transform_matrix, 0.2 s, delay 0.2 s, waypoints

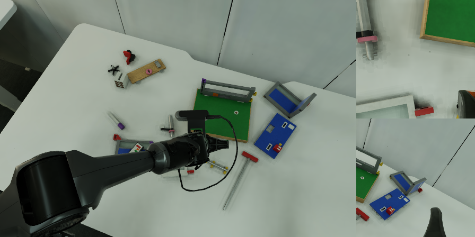R 194 -291 352, 96 11 -25, 22 -87 45, 50. L 379 4 75, 38 -4 -93, 26 -95 15, 14. Camera 164 -1 733, 38 13 -92, 31 -95 0
right matrix: 0.168 0.217 0.961 0.194 0.489 -0.865 0.110 -0.291 0.856 0.452 -0.252 0.352; gripper: 0.050
left matrix: 0.890 0.260 0.375 0.379 0.296 -0.954 -0.041 0.004 0.347 0.148 -0.926 0.075; gripper: 0.014

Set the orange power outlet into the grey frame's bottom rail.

right matrix: 0.016 0.214 0.977 0.214 0.626 -0.764 0.157 -0.276 0.780 0.609 -0.146 0.374
left matrix: 0.858 0.431 0.280 0.355 0.472 -0.877 -0.095 0.008 0.205 0.214 -0.955 0.095; gripper: 0.000
